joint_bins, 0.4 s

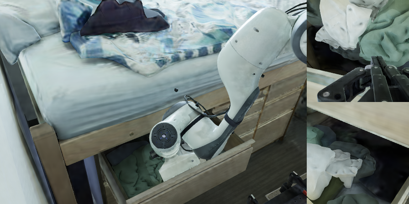R joints 10 29 23 -127 -82 136 104, 510 232 -271, 46 -35 -81, 17 94 -31, 1. Camera -86 623 502, 70 -38 -61, -48 -88 0

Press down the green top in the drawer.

125 130 128 134 131 128 120 0
